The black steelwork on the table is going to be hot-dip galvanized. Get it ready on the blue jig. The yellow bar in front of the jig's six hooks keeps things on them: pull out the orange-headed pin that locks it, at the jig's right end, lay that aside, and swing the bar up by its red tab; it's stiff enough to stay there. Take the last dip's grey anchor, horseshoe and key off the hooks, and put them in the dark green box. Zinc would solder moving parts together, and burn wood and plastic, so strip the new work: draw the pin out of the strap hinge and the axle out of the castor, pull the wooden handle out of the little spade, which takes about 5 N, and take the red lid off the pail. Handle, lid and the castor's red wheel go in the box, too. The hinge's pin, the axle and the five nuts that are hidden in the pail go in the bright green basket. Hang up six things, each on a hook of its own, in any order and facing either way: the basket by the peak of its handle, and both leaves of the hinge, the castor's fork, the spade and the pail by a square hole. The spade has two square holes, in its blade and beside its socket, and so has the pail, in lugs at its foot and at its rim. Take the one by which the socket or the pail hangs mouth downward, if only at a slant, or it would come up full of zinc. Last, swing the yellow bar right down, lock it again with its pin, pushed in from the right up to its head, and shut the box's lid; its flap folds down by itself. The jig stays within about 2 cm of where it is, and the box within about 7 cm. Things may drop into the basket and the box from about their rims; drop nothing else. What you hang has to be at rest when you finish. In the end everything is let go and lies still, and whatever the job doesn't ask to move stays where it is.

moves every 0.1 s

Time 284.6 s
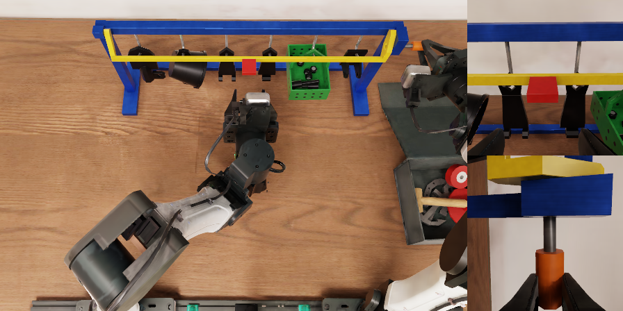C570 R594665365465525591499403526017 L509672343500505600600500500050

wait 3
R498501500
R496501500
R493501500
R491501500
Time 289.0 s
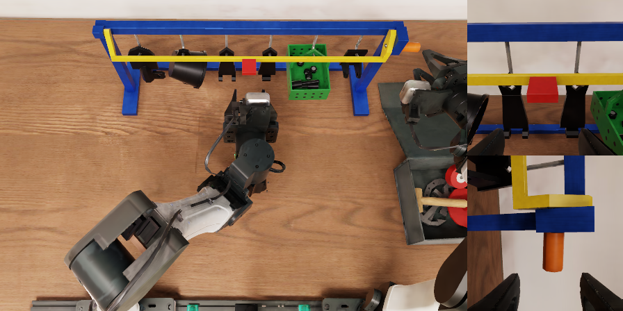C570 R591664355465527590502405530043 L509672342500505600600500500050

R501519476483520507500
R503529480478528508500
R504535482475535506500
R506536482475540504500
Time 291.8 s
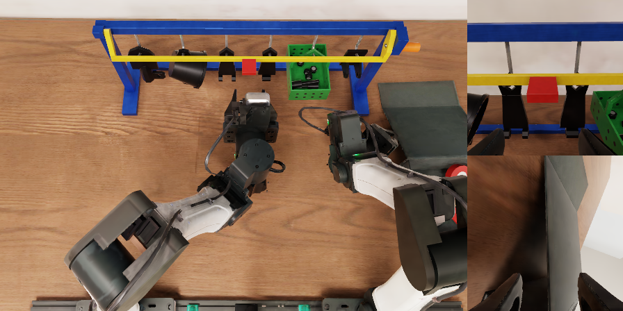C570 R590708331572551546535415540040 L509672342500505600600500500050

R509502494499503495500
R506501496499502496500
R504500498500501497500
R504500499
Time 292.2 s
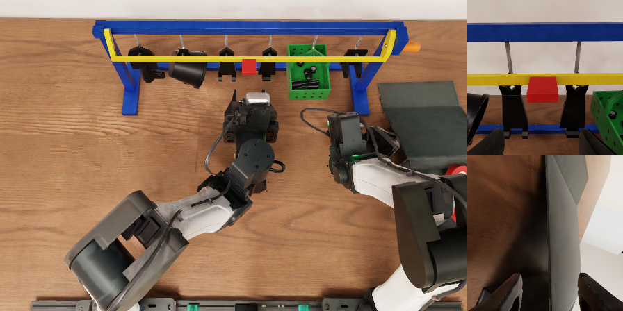C570 R591708330574550545534415540040 L509672342500505600600500500050

R503500499
R503500498
R503500498
R503501498
R503500498
R503501498
R503501498
R503500498
R503500498
R503500498
R503501498
R503501498
R503501499
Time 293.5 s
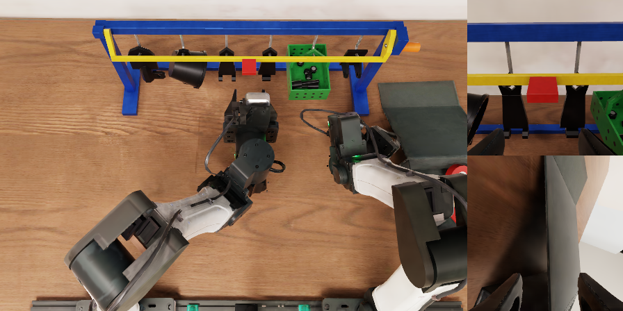C570 R591708330574550545533414540040 L509672342500505600600500500050

R502500499
R502500499
R507504502
R512507506
R520514511
R524520515
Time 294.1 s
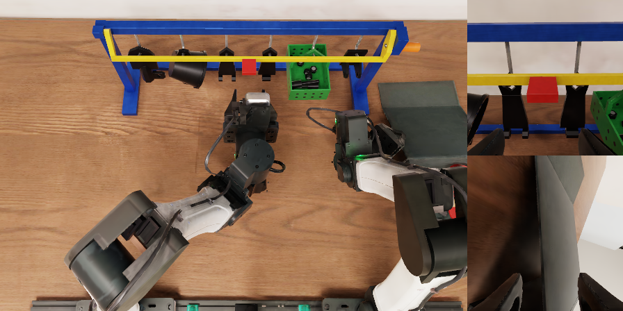C570 R595709332576547545533413536040 L509672342500505600600500500050

R521518516499500500500
R516512517502500500500
R505496521514503501500
R499483522524507501500
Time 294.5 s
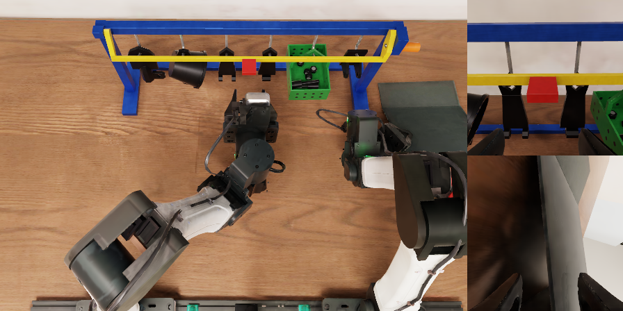C570 R601714335578545544534411531040 L509672342500505600600500500050

R498474519531511503500
R499469515536514503500
R498467511538516506500
R498466507540518508500
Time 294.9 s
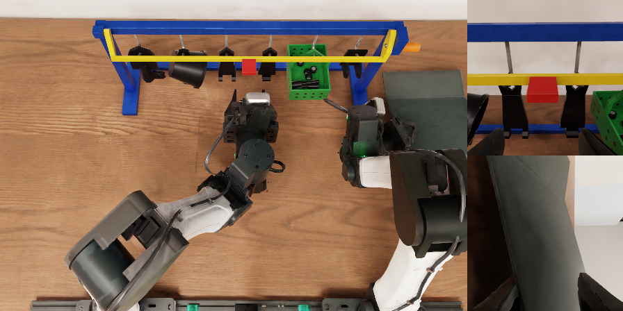C570 R602708338582533546538408499040 L509672342500505600600500500050

R498465504541520512500
R499460503543522514500
R499455500546523515500
R499449500551524515500
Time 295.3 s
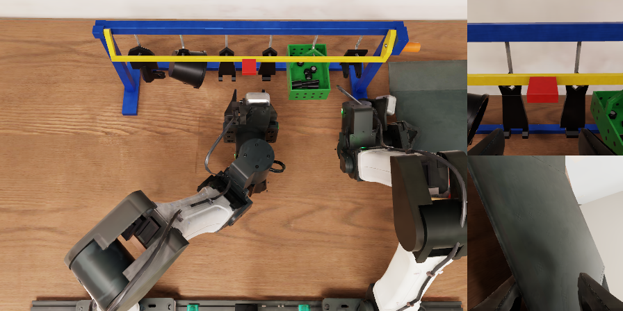C570 R602705335586534538546417468040 L509672342500505600600500500050

R500447497553524516500
R501450495553524516500
R502452492552523518500
R502455491552523520500
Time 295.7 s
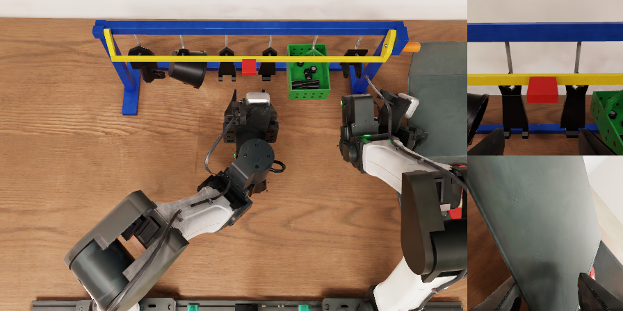C570 R602697331588537531547442433040 L509672342500505600600500500050

R502458488550522522500
R502462488549521524500
R502467486548521525500
R501470485546521526500
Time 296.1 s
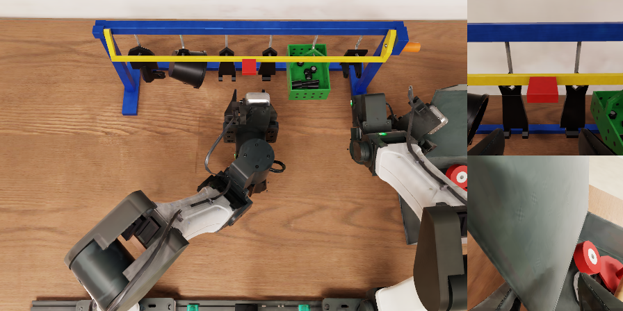C570 R602689323585545527539481410040 L509672342500505600600500500050

R500479479545518525500
R499489475545514524500
R499502469543510523500
R501507466540509522500
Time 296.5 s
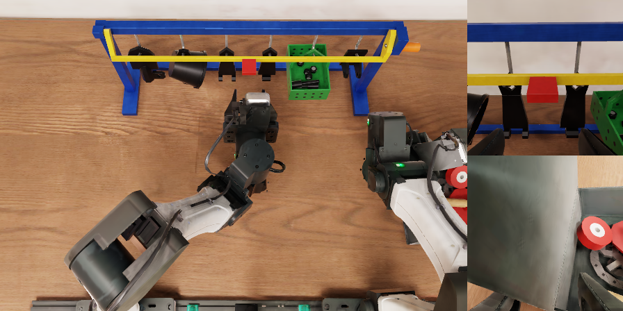C570 R602687316579550537528525407040 L509672342500505600600500500050

R502514465536508520500
R503521464533507519500
R502527468527506515500
R501529472522506511500
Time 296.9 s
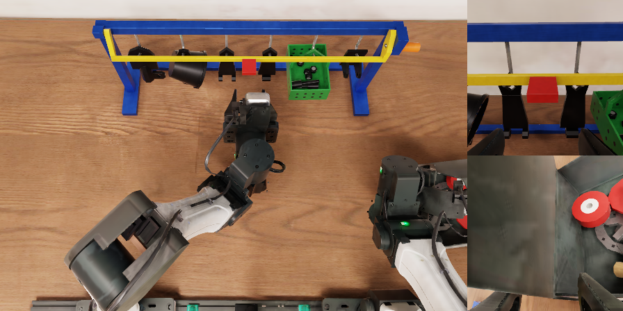C570 R602692305572546552515563424040 L509672342500505600600500500050

R501524481515505508500
R501521484509504506500
R495518488502502504500
R489516491
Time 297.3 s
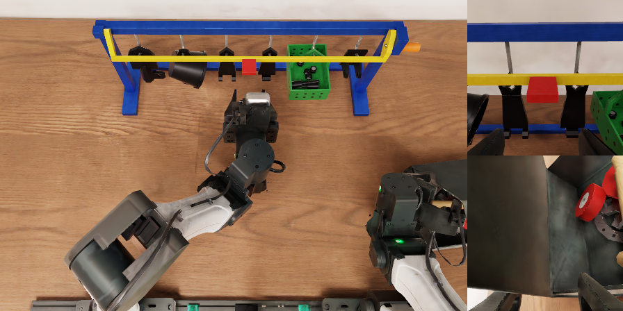C570 R601695302572541556505578437040 L509672342500505600600500500050

R481514493497500501500
R473512496496500500500
R471504501
R472492507507503500500
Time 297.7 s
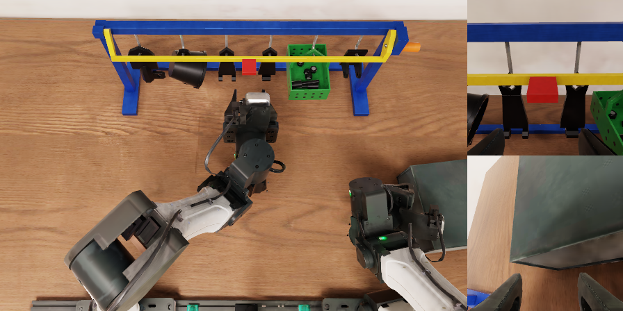C570 R593703298570548553508568427040 L509672342500505600600500500050

R478485512512504501500
R484485510512505501500
R492487508510504501500
R495487508509503501500
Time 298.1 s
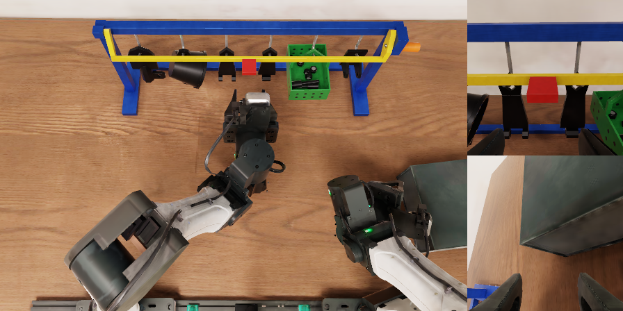C570 R589702299571546553507571430040 L509672342500505600600500500050

R496488507507502501500
R496489507505501500500
R496490508505500500500
R496490508505500500500
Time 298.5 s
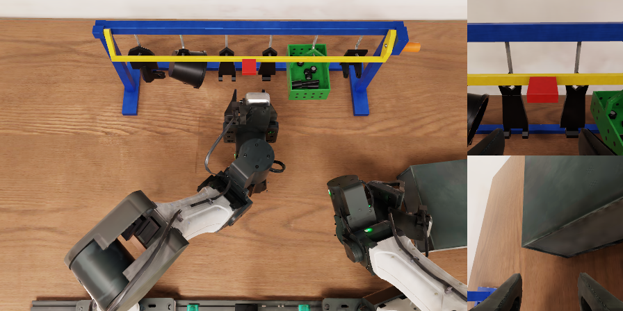C570 R589702299572545553505572431040 L509672342500505600600500500050

R496490507504500500500
R496491507504500500500
R496490507504500500500
R496491507504500500500
R496491507504500500500
R496490507504500500500
R496491507504500500500
R496490507504500500500
R496490507504500500500
R496490507504500500500
R495490508504500500500
R496490508504500500500
R497492506503500500500
R497495504
